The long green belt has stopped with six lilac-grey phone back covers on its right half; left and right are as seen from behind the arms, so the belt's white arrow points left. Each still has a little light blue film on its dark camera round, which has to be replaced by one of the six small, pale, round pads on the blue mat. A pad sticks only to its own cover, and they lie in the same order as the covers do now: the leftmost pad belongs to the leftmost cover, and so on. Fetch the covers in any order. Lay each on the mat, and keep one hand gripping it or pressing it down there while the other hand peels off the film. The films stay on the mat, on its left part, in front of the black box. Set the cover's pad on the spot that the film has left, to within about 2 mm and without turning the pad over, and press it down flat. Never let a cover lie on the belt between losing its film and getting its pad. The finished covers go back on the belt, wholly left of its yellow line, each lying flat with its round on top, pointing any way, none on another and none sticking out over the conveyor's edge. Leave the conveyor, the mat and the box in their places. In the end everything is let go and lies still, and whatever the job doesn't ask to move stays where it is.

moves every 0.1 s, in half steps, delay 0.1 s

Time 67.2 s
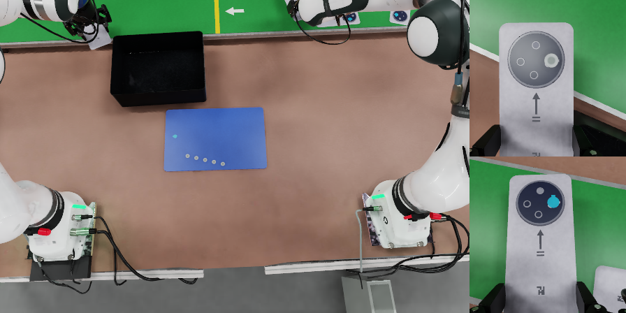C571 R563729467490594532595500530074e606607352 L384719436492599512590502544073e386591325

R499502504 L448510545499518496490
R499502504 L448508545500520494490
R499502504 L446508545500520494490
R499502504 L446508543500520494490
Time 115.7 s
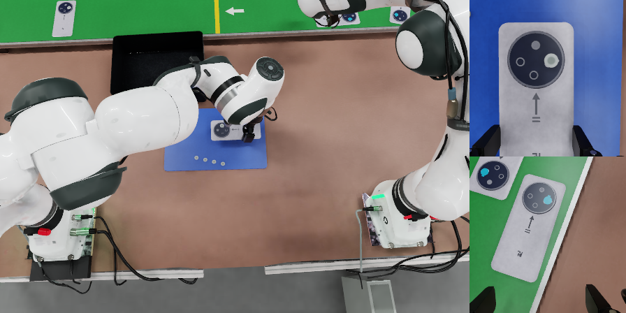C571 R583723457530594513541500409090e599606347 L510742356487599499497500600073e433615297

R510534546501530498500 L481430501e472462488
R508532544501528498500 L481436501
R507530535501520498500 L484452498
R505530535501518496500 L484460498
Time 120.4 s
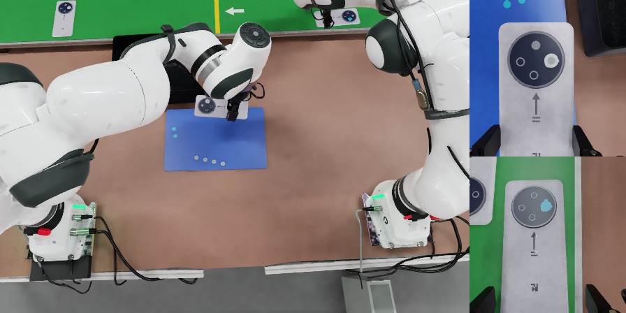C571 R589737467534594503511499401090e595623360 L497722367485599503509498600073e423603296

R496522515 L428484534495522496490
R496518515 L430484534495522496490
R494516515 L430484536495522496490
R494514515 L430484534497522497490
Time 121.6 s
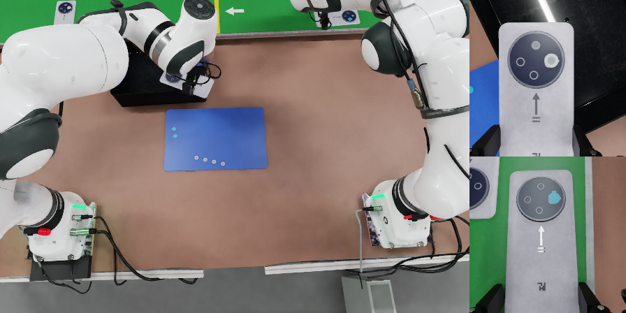C571 R588741470534594504511501401077e595627361 L468722389485599507540499592073e412596304

R502498494498500499484 L434484535495522496490
R502498494498500499487 L433484537497520495490
R502498494498500499487 L433484537497520495490
R502498494498500499487 L433486537497520495490
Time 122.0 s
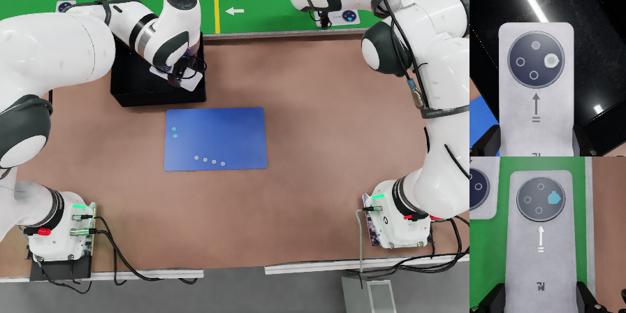C571 R588741470534594504510500401074e595627361 L459722396486599508549500587073e409594307

R502494494 L434486535497522495490
R501490496 L433484537497522495490
R501476496 L433484537497522495490
R501464498 L435484538497520495490
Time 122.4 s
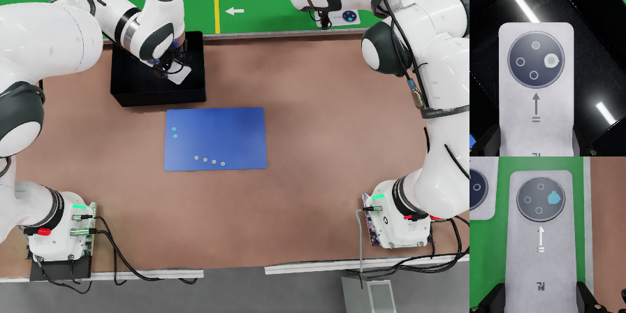C571 R588741469534594503510500401074e595627361 L449722403487599509558500581073e406593309

R500444500 L435484538497520495490
R501428498 L435484538497520497490
R503428497 L435484538497522497490
R504434495 L437484540497522495490e457486521
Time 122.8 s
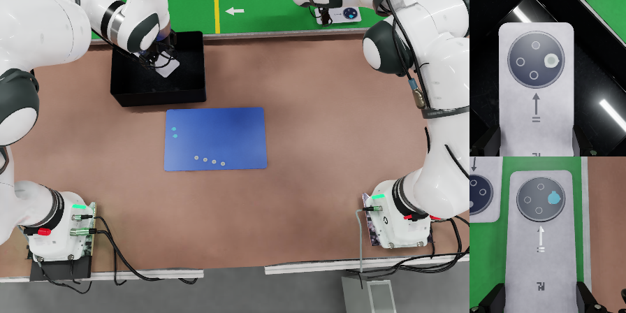C571 R588736470534594503509500400074e595625361 L440722410487599510566501575073e403593312

R505452495 L437484540497522495490
R506470493 L437486538497520495490
R506482493 L440484537497520495490
R506486493 L442484538499522496490
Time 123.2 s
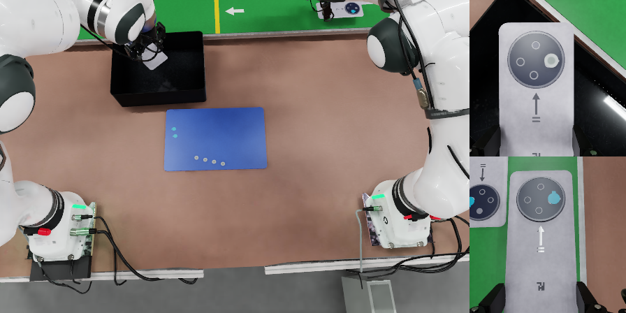C571 R587731470533594503509500400074e596623360 L429722418488599510574502568073e400593316

R506486493 L445484539500522494490
R506486493 L445486539498522493490
R506486493 L445486541498520493490
R506488493 L447486541498520493490
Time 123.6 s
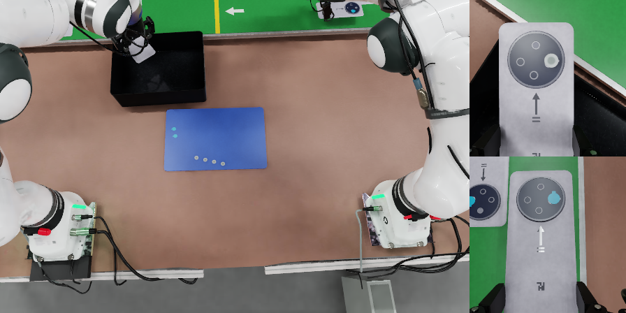C571 R587730470533594503510499400074e596623360 L419722424488599512581502559073e398593319

R506490493 L450486544498518493490
R505494495 L453486547498518491490
R503498497 L455488550498518491490
L454490552498518491490
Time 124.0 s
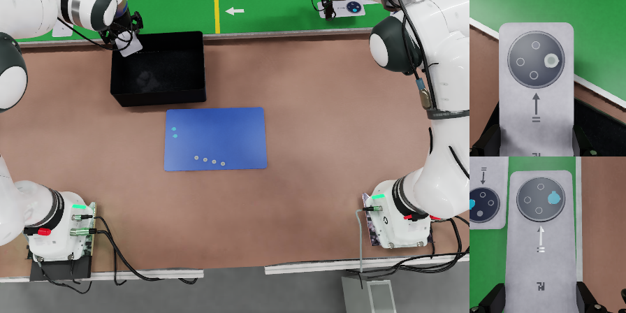C571 R588729469533594502510499401074e596621359 L408721431490599512587503549073e394593323

R499502504 L453494555498518491490
R500502506 L453496557498518493490
R500502508 L452500559498518493490
R502502509 L452502561497518495490
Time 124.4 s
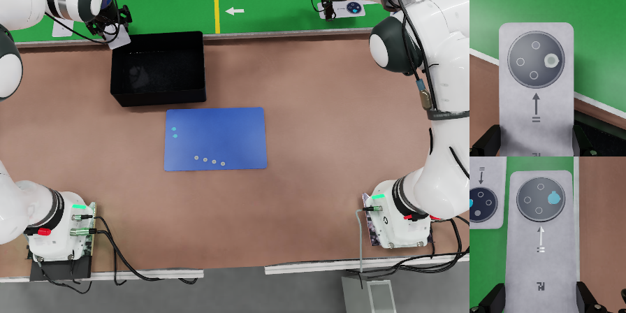C571 R588729468533594502510499401074e596621358 L400720437492599513591502541073e392593326

R502502507 L452504559497518495490
R501502504 L452504559497518495490
R501504504 L452504559497518495490
R499504502 L453504557496518493490
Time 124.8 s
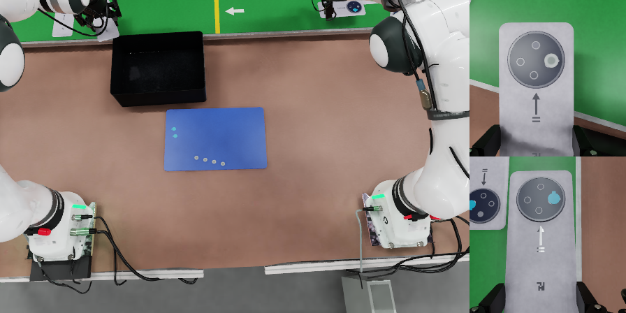C571 R588728469534594503511499401074e596621358 L390720444493599514595503531073e390596331

R499504502 L453502557496518493490
R499504502 L453502557496518493490
R499504502 L452502559496518493490
L454502560496518493490
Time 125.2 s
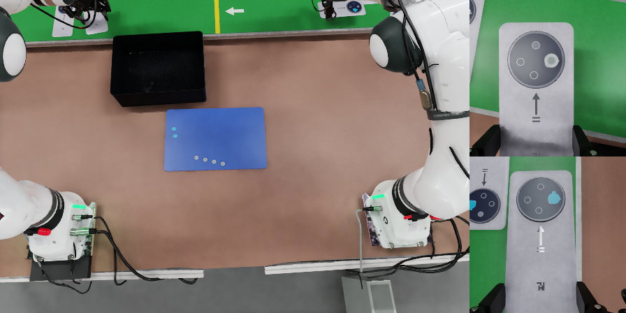C571 R588728469534594503511499401074e596621358 L379720452494599515598503520073e387599337

L454506560496520493490
L456512560496520493490
L461528556496518493490
L466542553498516493490
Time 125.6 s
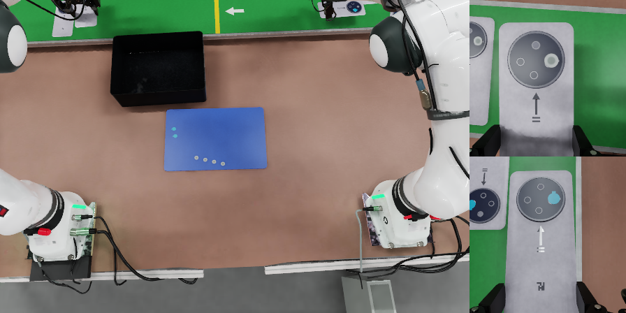C571 R588729469534594503511499401074e596621359 L371721458495599514599503511073e385602341

L479558544498512493490
L490566535498508493490
L500554529498504491490
L507546525500502492490e491534533
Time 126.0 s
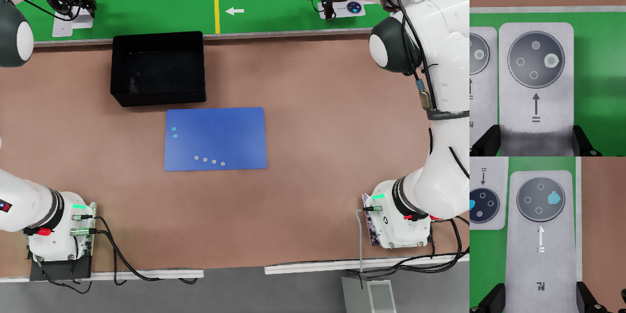C571 R588729469534594503510500401074e596621359 L366729462496599512600504505073e383608347

L510538524502500492490
L509532521502500492490
L505524518502500492490
L506520516502500494490
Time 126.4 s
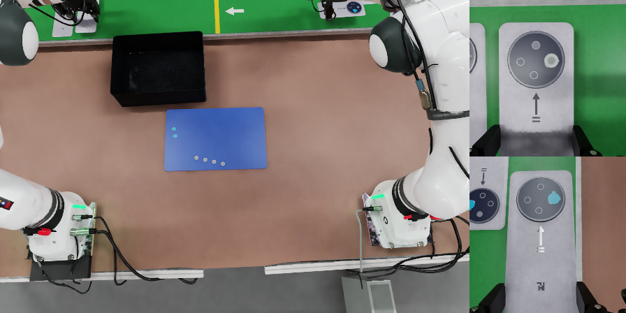C571 R588729469534594503510500401074e596621359 L366736463497599512600503504073e382611351

L506518516502500494490
L508518517502500492490
L508518517502500492490
L506518516502498492490
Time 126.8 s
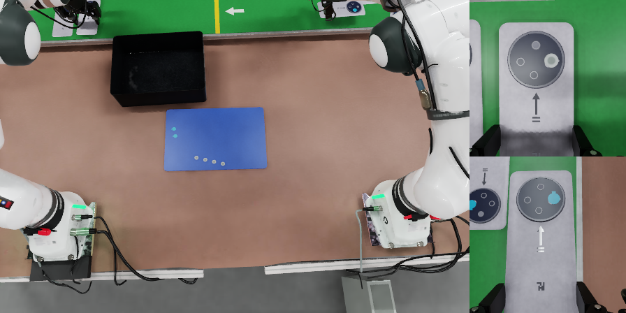C571 R588729469534594503510500401074e596621359 L366738463496599512600503503073e382613352

L506518516502498492490
L508512517502498492490
L508508517502498492490
L508506517502500492490
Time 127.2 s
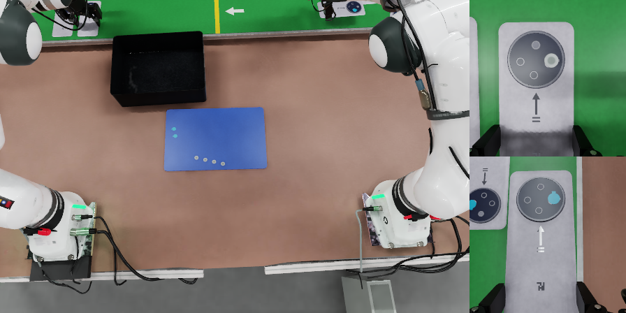C571 R588729469534594503510500401074e596621359 L366740463496599512600503504073e382614353

L508506517502500492490
L508506517502500492490
L506504514502498494490
L504504509
L503500505
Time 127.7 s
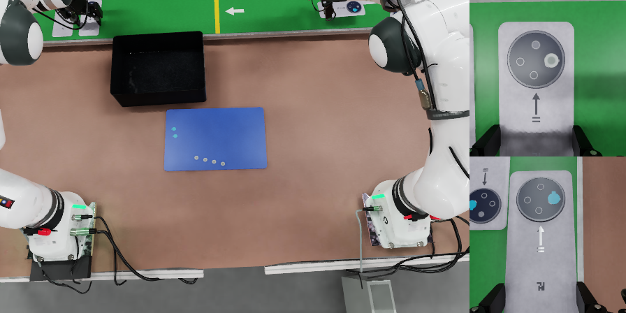C571 R588729469534594503510500401074e596621359 L367740465499599513600501504073e382615353

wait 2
L501500496
L501500496
L501500496
L501500496
L501500496
L501500496
L501500496
R496498493500494500490 L501500496500500500517
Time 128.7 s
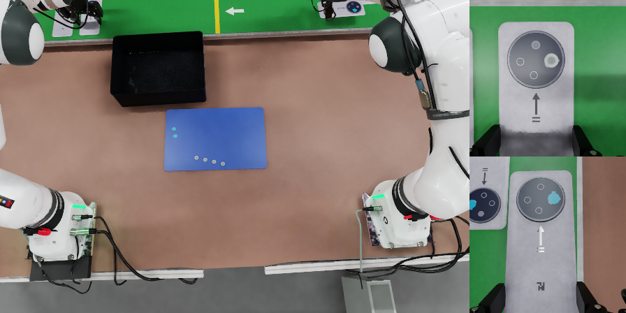C571 R588729469534594503510500401074e596621359 L367740466499599513600500504073e382615354

R492496485500490500490 L501500496500500500517
R481496470500476500490 L501498496500500500517
R472494453500464500490 L501496498500500500507
R465490434499454502490 L501480498
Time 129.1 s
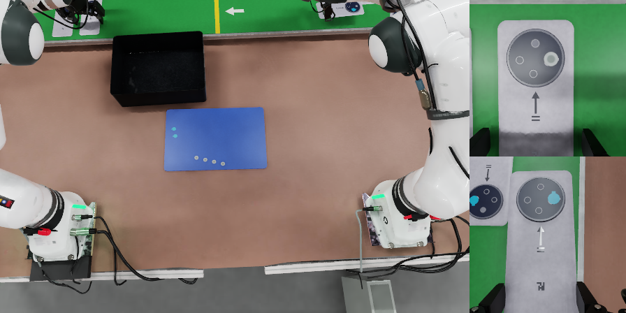C571 R587730469535594505515500401074e596620358 L367740465499599513600500504090e382615354

R459486416499448502490 L501464498
R463482411499448504490 L503434497
R467482410499450504490 L504406493
R477484419499458504490 L503400488500498500500
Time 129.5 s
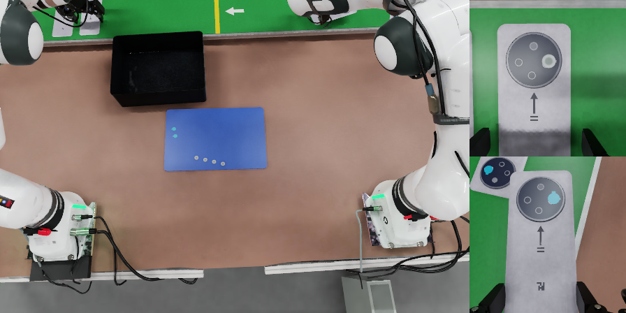C571 R579730462533593514540500408074e595613352 L368736466500599513600499504090e382613352

R477486419499456504490 L516400471499490502460
R473488418497452503490 L528408458499484504460
R469490412497448503490 L540434441498478506460
R466490407497446503490 L547458428496476507460
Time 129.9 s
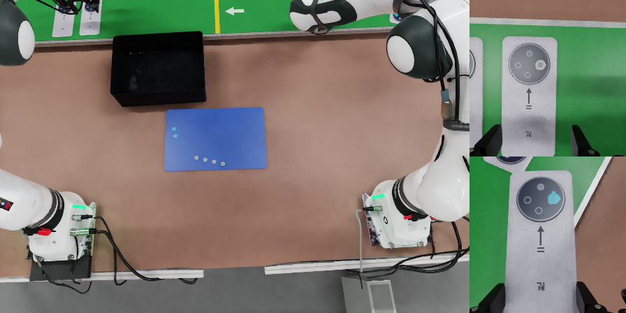C571 R574729454529593520559499419074e597606346 L372724465502599513600497509054e383608347

R465488405499444504490 L549476422496474507469
R465488403498444506490 L546486419496472507474
R465488403498444506490 L541488422498472508489
R467486403499444504490 L540488426500472508500
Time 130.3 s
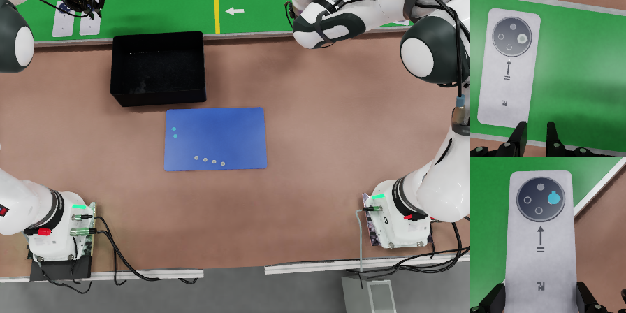C571 R568730445524594526576499435074e598601341 L381722457501599510598497519023e386603342

R468486406499444504490 L539486428500472506500
R466486405499444504490 L540486430502472507500
R466488405497444503490 L542484433502474507500
R468488406497444503490 L542484433502474507500
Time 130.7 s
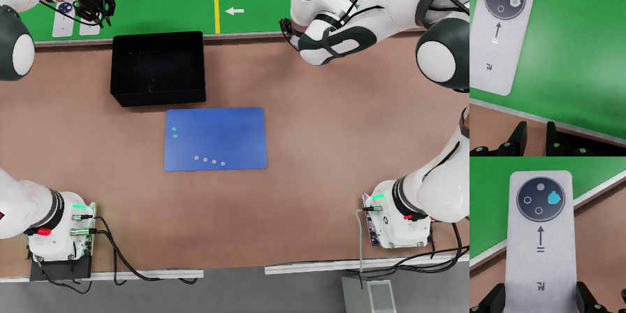C571 R562730435516594531590499457074e601596336 L390723449499600508595498532023e390600337

R468486406499444504490 L542484433503474505500
R468486408499444504490 L541486435505474505500
R468486408499444504490 L541486435505472505500
R470486408499446504490 L541486435505472505500
